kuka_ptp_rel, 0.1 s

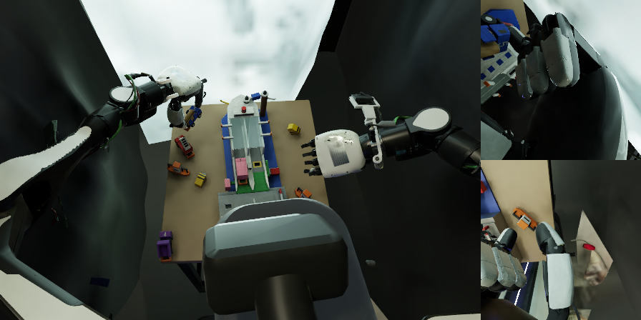R joints -16 -40 60 -106 62 -8, 367 -182 125, -25 0 -97, 5 -100 -1, 27, tips 43 100 66, 46 47 72, 22 75 5, 35 74 -9, 46 75 -28. L joints 18 -70 91 91 -15 -26, 570 155 92, -25 -51 -82, 84 -54 8, 57, tips 37 -115 75, 39 -32 78, 22 -73 14, 35 -74 -2, 50 -73 -16. Camera 22 43 765, 51 -3 -86, -4 -100 1

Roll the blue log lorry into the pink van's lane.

R: GRIP(31.4)
L: PTP_REL {A1 -0.16, A2 3.24, A3 -5.76, A4 -1.57, A5 4.63, A6 0.65}
L: GRIP(13.6)
